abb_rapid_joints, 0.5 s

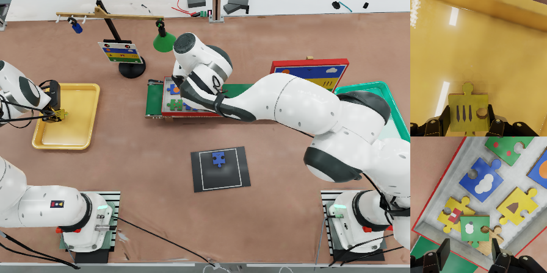R joints 67 48 -21 -69 3 111 -72, 469 38 146, 11 -17 -98, 84 55 0, 61. L joints 1 15 22 -143 -12 155 111, 418 728 46, -3 0 -100, -97 -23 3, 51. Camera -39 29 1042, 32 3 -95, -1 -100 -3
T_ROB_R: MoveAbsJ [67.4,47.8,-20.9,-69.4,2.7,110.8,-71.6], vmax, fine, tool0;
T_ROB_R: g_MoveTo 60.9;
T_ROB_L: MoveAbsJ [1.3,14.8,22.4,-142.8,-11.7,154.6,110.6], vmax, fine, tool0;
T_ROB_L: g_MoveTo 50.9;

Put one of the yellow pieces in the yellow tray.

T_ROB_R: MoveAbsJ [67.7,48.0,-21.2,-69.3,2.4,110.5,-71.2], vmax, fine, tool0;
T_ROB_R: g_MoveTo 61.4;
T_ROB_L: MoveAbsJ [5.0,19.3,18.1,-142.1,-17.4,159.8,115.7], vmax, fine, tool0;
T_ROB_L: g_MoveTo 10.5;
